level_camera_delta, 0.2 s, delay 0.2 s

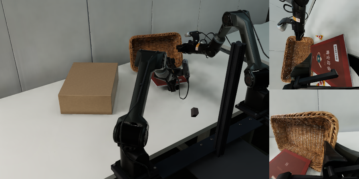R 252 703 1572, -64 27 72, 76 16 63, 12. L 195 737 1317, 32 48 82, 15 82 -54, 100. Camera 805, 0 53 85, 100 0 0

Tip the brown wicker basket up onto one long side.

R500500500500500500488 L506511454493498501501
